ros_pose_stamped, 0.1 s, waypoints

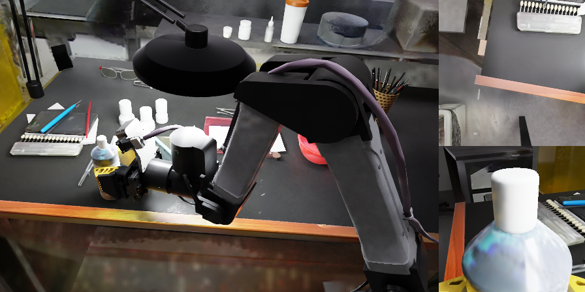R 296 113 80, 44 90 -8, 90 -44 0, 45. L 276 359 303, 45 0 -89, -1 -100 -1, 94. Camera -145 3 484, 75 -17 -63, -16 -98 8
right_pose: {position: {x: 0.2957, y: 0.1130, z: 0.0798}, orientation: {x: -0.623, y: -0.392, z: -0.574, w: 0.358}}
right_gripper: {position: 0.0455}
left_pose: {position: {x: 0.2758, y: 0.3585, z: 0.3030}, orientation: {x: -0.973, y: 0.005, z: -0.233, w: 0.003}}
left_gripper: {position: 0.0940}

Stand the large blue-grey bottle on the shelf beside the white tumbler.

right_pose: {position: {x: 0.2957, y: 0.1130, z: 0.1098}, orientation: {x: -0.623, y: -0.392, z: -0.574, w: 0.358}}
right_gripper: {position: 0.0352}
left_pose: {position: {x: 0.2759, y: 0.3584, z: 0.3032}, orientation: {x: -0.972, y: 0.005, z: -0.233, w: 0.002}}
